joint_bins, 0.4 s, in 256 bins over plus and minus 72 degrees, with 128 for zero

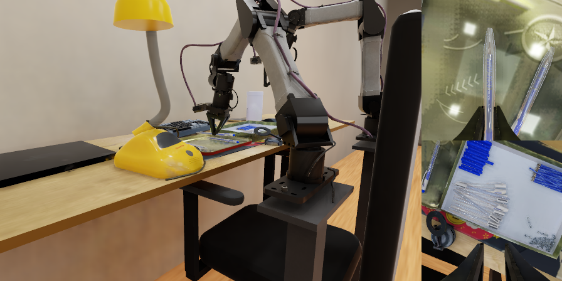R joints 24 96 90 -63 -1 0, 351 -151 205, 33 16 -93, 41 -91 -2, 17. L joints -31 129 103 -57 -9 -50, 408 91 42, 19 7 -98, 33 -94 0, 7. Camera -182 794 198, 64 -74 -20, -76 -66 0

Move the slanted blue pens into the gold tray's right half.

128 128 128 128 128 128 52 128 132 126 134 131 140 0
